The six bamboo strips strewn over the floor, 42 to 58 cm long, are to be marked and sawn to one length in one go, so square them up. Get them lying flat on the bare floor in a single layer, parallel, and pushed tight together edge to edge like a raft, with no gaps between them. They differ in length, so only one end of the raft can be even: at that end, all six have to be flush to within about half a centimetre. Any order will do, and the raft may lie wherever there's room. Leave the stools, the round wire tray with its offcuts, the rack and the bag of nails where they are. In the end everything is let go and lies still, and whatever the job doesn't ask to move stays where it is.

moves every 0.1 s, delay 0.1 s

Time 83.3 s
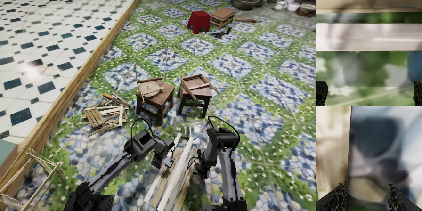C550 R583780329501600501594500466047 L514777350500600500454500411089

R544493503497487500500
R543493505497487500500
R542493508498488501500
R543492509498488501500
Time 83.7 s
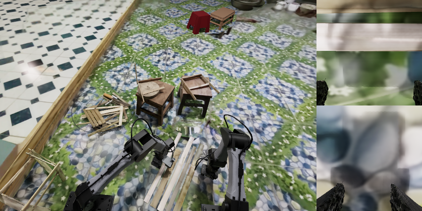C550 R598780328500600498596499474050 L514777350500600500454500411089

R543492508498489501500
R542492507497489501500
R542492507498489501506
R542492506497489501506
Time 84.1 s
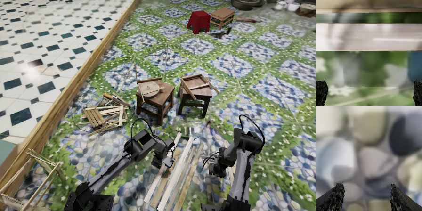C550 R611779331500600498598500480053 L514777350500600500454500411089

R540493504498491501500
R538493504498493501500
R534495503498494501500
R531496503498495501500
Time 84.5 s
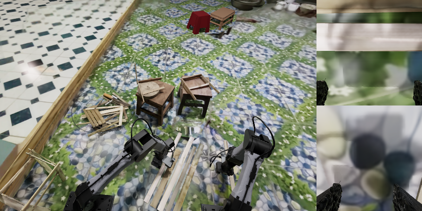C550 R623778333500600499599500484056 L514777350500600500454500411089

R527497502498496501500
R524498499497496501500
R521500496497497501500
R519501496497497501500
